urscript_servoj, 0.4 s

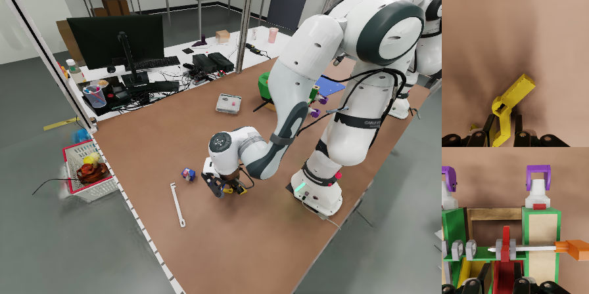R joints 36 30 30 -86 -18 113 -123, 355 77 236, 4 0 -100, -23 97 -1, 28. L joints 22 10 31 -152 -21 145 -10, 206 806 16, -3 -26 -97, 99 -11 0, 24. Camera -50 1170 752, 47 -48 -74, -66 -75 7
servoj([0.6362, 0.5286, 0.5191, -1.5006, -0.3225, 1.9793, -2.1412]) # right
rq_move(175) # right
servoj([0.3855, 0.1702, 0.5421, -2.6577, -0.3711, 2.5243, -0.1715]) # left
rq_move(186) # left

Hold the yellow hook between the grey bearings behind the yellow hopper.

servoj([0.5985, 0.4566, 0.5364, -1.5669, -0.2796, 2.0275, -2.1213]) # right
rq_move(174) # right
servoj([0.3815, 0.1553, 0.5476, -2.6627, -0.3560, 2.5195, -0.1828]) # left
rq_move(254) # left
